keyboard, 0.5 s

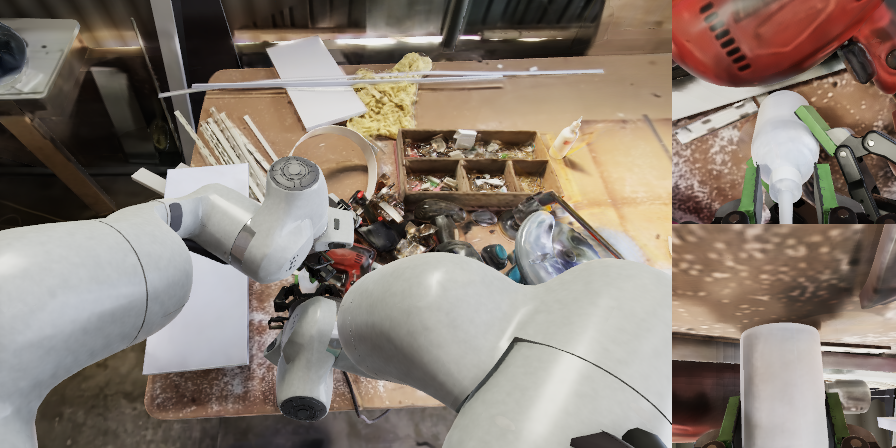R -59 835 315, -3 60 80, -100 0 -4, 49. L -58 777 317, 0 100 -1, 72 0 -69, 34. Camera 886, 0 88 48, 100 0 0

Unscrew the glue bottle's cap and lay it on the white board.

R> a1 x40 L> q2 x34
